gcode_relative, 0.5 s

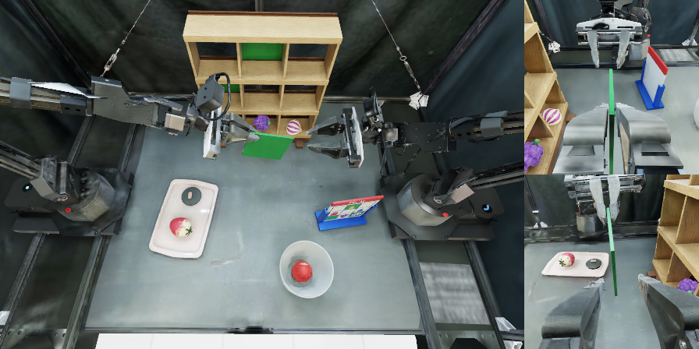R 102 -133 210, -1 100 -9, 100 1 0, 31. L 92 6 237, 2 -93 -36, -100 -1 -2, 5. Camera -259 -7 723, 46 -1 -89, 1 -100 2

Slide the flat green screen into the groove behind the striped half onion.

T1 G91 G1 X0.0 Y0.0 Z0.0 A0.0 B0.0 C0.0 S29.6
T2 G91 G1 X9.2 Y-3.4 Z8.6 A-1.6 B0.9 C-0.1 S0.0
